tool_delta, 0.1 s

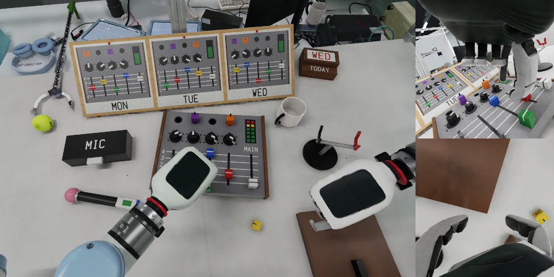R 307 629 89, 0 100 0, -93 0 -37, 51, tips 30 98 208, 31 162 208, 11 102 144, -14 105 142, -31 108 141. L -26 636 200, 6 94 32, 53 -31 79, 46, tips -31 93 213, -34 152 215, -14 98 148, 10 103 143, 26 109 141. Camera 779, 0 89 46, 100 0 0

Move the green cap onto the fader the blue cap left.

R500500500500500500502i500500500 L499498503501500499507t500500500i500500500l500500500
